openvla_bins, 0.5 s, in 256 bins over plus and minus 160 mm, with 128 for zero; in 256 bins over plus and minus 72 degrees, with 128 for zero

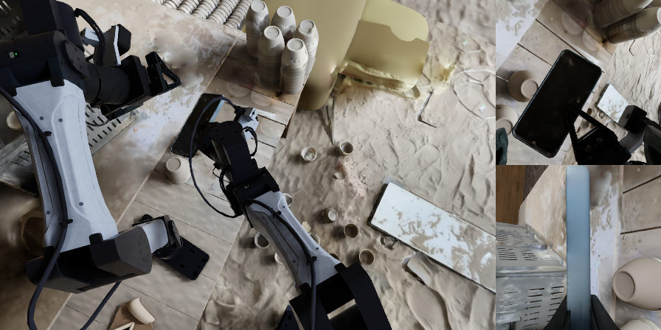R -96 -84 705, -48 -56 67, 51 45 73, 12. L -174 -138 582, 43 -13 90, 85 -28 -44, 96. Camera 785, 0 -33 -94

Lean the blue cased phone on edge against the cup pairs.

111 124 115 120 139 125 0 91 145 89 135 111 74 250
